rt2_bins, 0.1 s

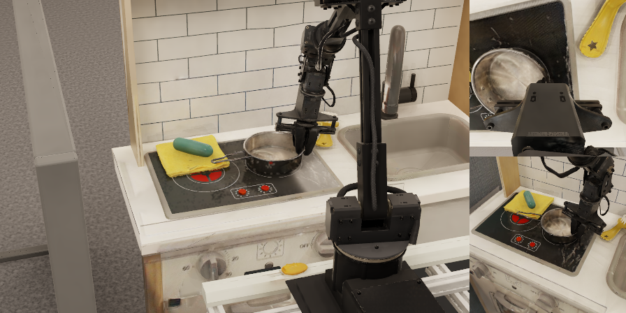R 334 -31 32, 1 13 -99, -14 -98 -13, 7. Camera -665 336 640, 83 -21 -51, -25 -97 0

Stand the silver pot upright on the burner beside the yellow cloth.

0 128 128 128 128 128 128 83
